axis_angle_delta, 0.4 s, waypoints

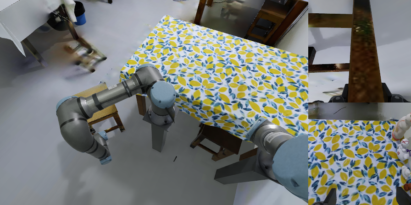R 370 -226 1163, 50 -1 -87, 2 -100 3, 87. L -219 869 288, 41 57 -71, -81 59 0, 50. Camera -374 164 1557, 44 22 -87, 45 -89 0

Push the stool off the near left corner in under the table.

right gripper: 8.8
left position: 0.3 -0.1 -0.2; rotation: 0.00 -0.95 0.30 0.2; gripper: 1.0
